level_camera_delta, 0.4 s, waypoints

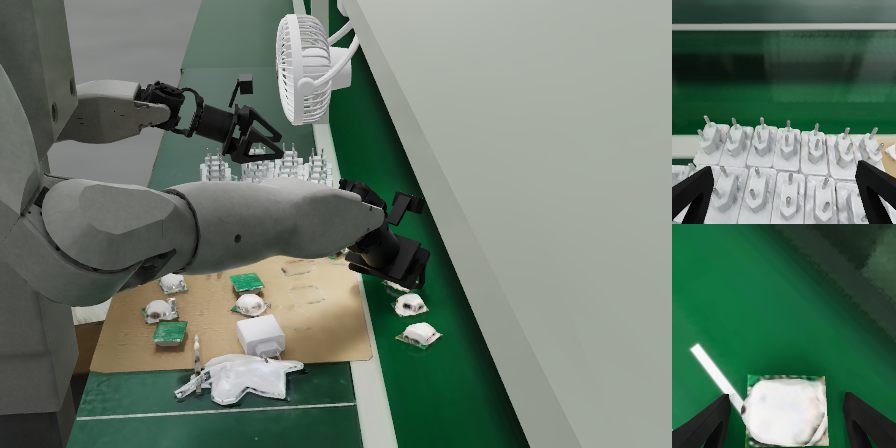R 102 663 1150, 38 78 50, 79 0 -61, 69. L -109 545 1423, 92 37 8, 8 0 -100, 89. Camera 678, 0 44 90, 100 0 0

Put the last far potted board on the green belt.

R500492499506500495503
